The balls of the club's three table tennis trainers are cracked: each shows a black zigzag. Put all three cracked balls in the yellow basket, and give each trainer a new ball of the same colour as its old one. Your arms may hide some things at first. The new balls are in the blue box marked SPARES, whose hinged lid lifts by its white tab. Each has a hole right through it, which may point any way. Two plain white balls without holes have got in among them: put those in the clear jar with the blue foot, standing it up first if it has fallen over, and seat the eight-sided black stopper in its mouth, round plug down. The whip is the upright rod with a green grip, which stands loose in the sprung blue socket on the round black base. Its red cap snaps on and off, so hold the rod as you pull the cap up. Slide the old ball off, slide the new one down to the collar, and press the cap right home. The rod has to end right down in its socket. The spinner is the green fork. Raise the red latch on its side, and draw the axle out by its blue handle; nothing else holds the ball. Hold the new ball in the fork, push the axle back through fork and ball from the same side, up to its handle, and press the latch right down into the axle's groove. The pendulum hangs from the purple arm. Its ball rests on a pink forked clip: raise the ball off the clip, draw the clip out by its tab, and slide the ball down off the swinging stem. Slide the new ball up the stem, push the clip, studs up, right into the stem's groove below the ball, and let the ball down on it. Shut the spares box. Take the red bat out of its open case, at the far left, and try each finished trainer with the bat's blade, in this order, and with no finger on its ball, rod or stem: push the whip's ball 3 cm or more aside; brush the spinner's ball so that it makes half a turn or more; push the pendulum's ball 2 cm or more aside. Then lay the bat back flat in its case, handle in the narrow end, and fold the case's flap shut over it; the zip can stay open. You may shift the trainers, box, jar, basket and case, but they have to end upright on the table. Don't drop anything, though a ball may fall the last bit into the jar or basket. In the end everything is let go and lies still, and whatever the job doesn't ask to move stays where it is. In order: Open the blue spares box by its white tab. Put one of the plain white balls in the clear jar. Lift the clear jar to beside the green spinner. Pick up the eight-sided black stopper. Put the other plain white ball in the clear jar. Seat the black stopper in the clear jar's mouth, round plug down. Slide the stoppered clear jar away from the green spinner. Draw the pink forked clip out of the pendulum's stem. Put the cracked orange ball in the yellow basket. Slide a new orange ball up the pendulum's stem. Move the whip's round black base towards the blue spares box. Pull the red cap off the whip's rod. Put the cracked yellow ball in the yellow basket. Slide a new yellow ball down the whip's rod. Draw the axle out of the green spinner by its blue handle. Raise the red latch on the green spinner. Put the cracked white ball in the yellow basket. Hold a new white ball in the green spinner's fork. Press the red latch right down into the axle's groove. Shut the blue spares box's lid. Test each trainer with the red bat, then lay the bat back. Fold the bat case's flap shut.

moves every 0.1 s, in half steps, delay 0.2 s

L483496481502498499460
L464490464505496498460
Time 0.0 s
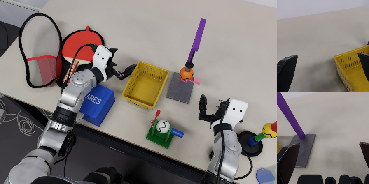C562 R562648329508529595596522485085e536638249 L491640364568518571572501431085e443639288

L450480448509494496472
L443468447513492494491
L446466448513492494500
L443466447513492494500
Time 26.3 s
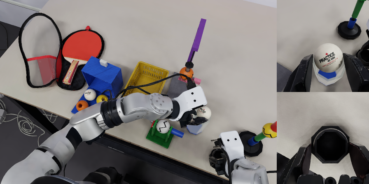C562 R562666288492590542599500517050e554625232 L548641314584551516518500402049e469622298

R501500502500500500494 L499506498
R500500500500500500494
R500500500500500500504
hold
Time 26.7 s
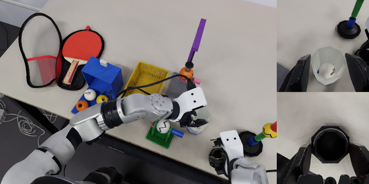C562 R562666288492590542598500518050e554625232 L548641314584551515518499402049e468622298

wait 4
R501484497 L477486497
R502468495 L455474494498502501500
R499454494506498499500 L431470494493504503500
R496452495513496500500 L424472493488504503500
R495456498516494501500 L426480496489504505500
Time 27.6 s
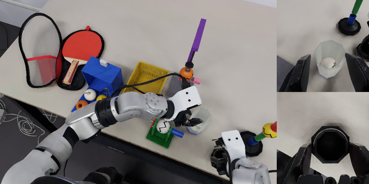C562 R563663287494591542598499517050e554624231 L542639314584553514518499402049e463623299

R493462499520494500500 L426486496486506504500
R492464501526492499500 L423492500485506507500
R491464504530490498500 L419496502482506508500
R493460508533490496500 L419496500484506507500
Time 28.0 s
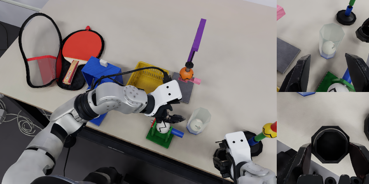C562 R562658286492586550598498520050e555623227 L528638315581558510517492402049e453622301

R493458508533490496500 L418498502484504507500
R493460508533490496500 L418498504484502507500
R491460509534488498500 L421498505486500508500
R491462509534488498500 L419502506492498510500
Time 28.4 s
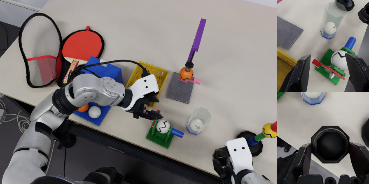C562 R561653286490577563597493524050e553625220 L513639316578563502516484403049e442620302

R490462507533488496500 L418504509494496511500
R489460505533488496500 L418504509494494511500
R491460504533488496500 L417504511494492511500
R491462504533490496500 L420504512497492512500
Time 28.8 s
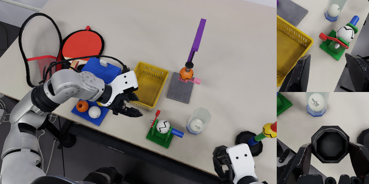C562 R559649286487565575595487528050e550628214 L499640318573569502520481404049e432616300

R490462502533490496500 L421506519500490513500e445466477
R491462500533490496500 L422512527502488514500e451466474
R493464499531490495500 L424518526500486513500
R493466499531490495500 L428526530502484514500
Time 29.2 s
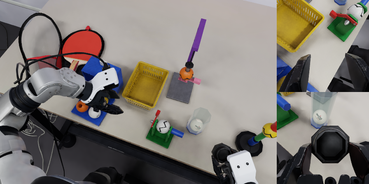C562 R557644287483550585593481530050e547631210 L485641321566575505527482405049e423612296

R495468498531490495500 L426526540505480515500
R495470498531490495500 L426528545507478516500
R494470496529490496500 L424528546507476516500
R493472494527490497500 L428526544507476516500
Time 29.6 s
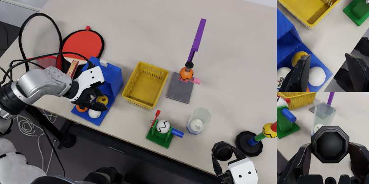C562 R556639287478535591591474532050e543634209 L473646325559580511537486408049e418609293

R493474494524492496500 L433522541507478516500
R494480496519494498500 L445516534506482513500
R494482496518494496500 L452514529505486511500
R494484496519494498500 L458512524506486508500
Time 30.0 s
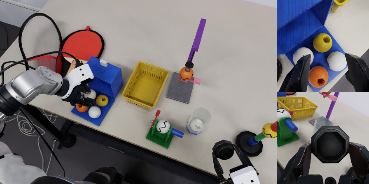C562 R555635287475521594589467531050e540636209 L463651331550584520547493412049e415608291

R494484496519494498500 L462510522506488508500
R494484496514494498500 L465506520503488507500
R496486495512496497500 L470502520505490506500
R496488495511496499500 L470504516502490505500
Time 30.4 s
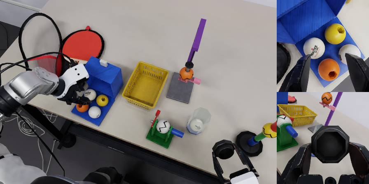C562 R555632286472513595588463531050e539638209 L459653334546585524551496414049e415608290

R497492497509496500500 L476502511503494503500
R495488498511496499500 L480500509502494504500
R492484497515494500500 L485498507
R492482497517494499500 L487498506
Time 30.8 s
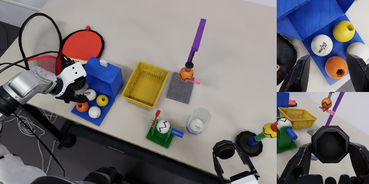C562 R554631286471508595587461530050e538639210 L457654335545586525553498415049e415608290

R494486496513496499500 L487498506
R497490497507496501500 L489498505
R497494497 L491498504
R497496497 L493498503
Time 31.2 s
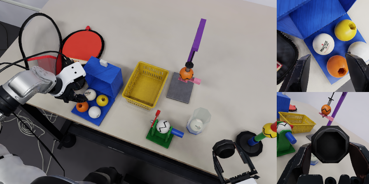C562 R554629286469502595586458529050e537640211 L456654336543586526554498416049e414608289

R497496497 L495498502
R497496497
R497498497
hold
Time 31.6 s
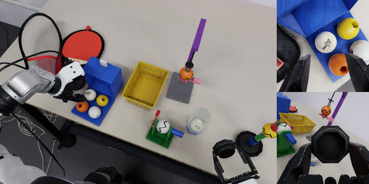C562 R554629286468502595586458529050e537640211 L455654336543587526555498416049e414608289

hold
hold
hold
L509510505
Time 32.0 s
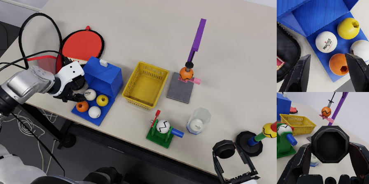C562 R554629286468501595586459529050e537640211 L455653336543586527555499416049e415608290

L514522511
L512522512
L509524509
L510522508
L514524507
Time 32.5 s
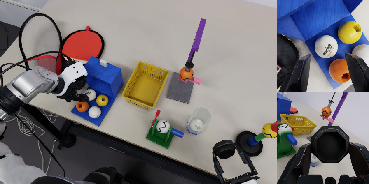C562 R553629286468501595586459530050e537640211 L457656337543586526555498417049e416610291

L510520508
L507514506
L507514506
L509516505
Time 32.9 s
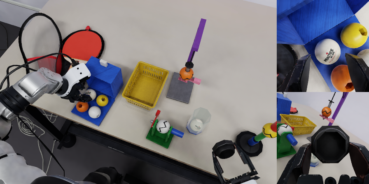C562 R553629286468501595586459530050e537640211 L458659339543586527556498417049e418612292

L511518504
L509514505
L507508501501502502494
L504504500501502502494
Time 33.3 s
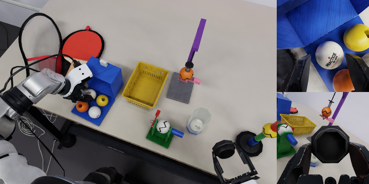C562 R553629286468501595586459530050e537640211 L459662340543586527556498417049e419613292

L504502500500502500488
L506502499500502500488
L506502499500502500488
L504502498500500500488
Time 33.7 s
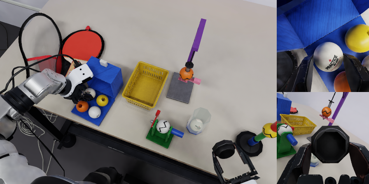C562 R553629286468501595586459530050e537640211 L459662340543586527556498417039e419614293

L502502499500500500494
L502502499500500500494
L502502499500500500494
L502502499500500500504
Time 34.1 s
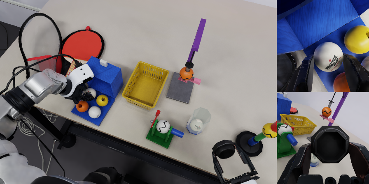C562 R553629286468501595586459530050e537640211 L460662340543586527555498417039e419614293

hold
hold
R495490502508498499500 L501486497
R491482504519494498500 L500472496
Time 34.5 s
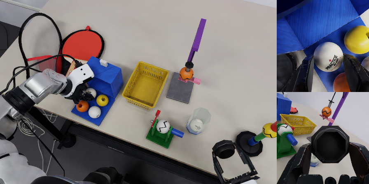C562 R553629286468501595586459530050e537640212 L460662340543586527555499417039e419613293

R485472507531490497500 L509448481498508495500
R484470507536490497500 L517430470498512490500
R487478506528492498500 L518442472498512490500
R486480504525492497500 L525446464498514486500
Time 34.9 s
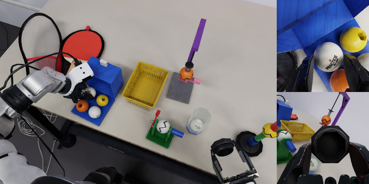C562 R551625287463487592584453527050e536642215 L460656338544586526553498415039e418611292

R487478506526490499500 L534446458497518484500
R485476507530490499500 L538438452498520481500
R485476507530490499500 L554448455497520479500
R483478506530490498500 L566456461496518477500
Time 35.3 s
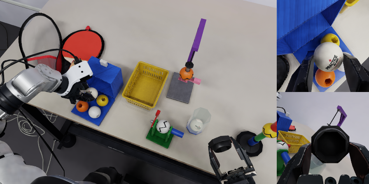C562 R549621288458473587582447523050e535644220 L466648331553583519544492411039e417608292

R483478506528490498500 L570464466497516479500
R483478506528490498500 L573470471497512479500
R484478507528490498500 L576474474499510478500
R484478507530490498500 L581476476498510477500
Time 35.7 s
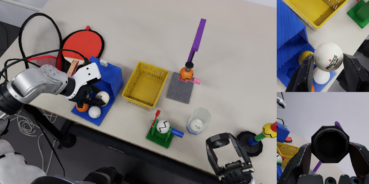C562 R546617289453460579580442518050e534645227 L477642325564576512534486407039e419609293

R487486506520492500500 L552480485499508483500
R487486506520492500500e507494521 L553480487499508483500
R484482507522490499500e511490524 L562480487498508481500
R480476509528488498500 L582476482498510477500
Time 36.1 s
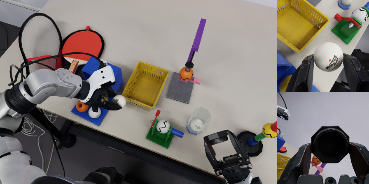C562 R544614289450449570578439512050e534645233 L488640321572569508528482406039e424613297

R485484507520492500500 L553480491499504483500
R487490506515492500500 L555484495501504482500
R487490506513492499500 L565486497502504479500
R486486508517492499500e512488521 L584486492500506476500
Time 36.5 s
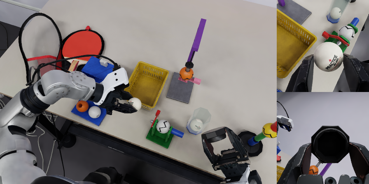C562 R542611290446442561577437508050e535643237 L500638319579562504522479405039e430617299

R490490507511494499500e516488510 L553492500501502484500
R492496506504496500500 L554492502501502484500
R494498505 L556494503502502481500
R495498504 L564496500502502479500
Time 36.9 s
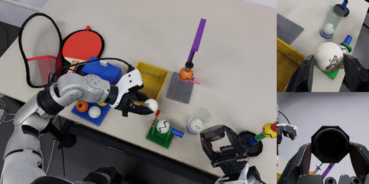C562 R541609290444438555576436505050e536642239 L512636318585552502516476404039e437621300

R495498504 L554492504503502483500
R495498504 L536494501501502488500
R497500503e515492495 L529496502502502490500
R497500503e517490494 L526494499502502490500
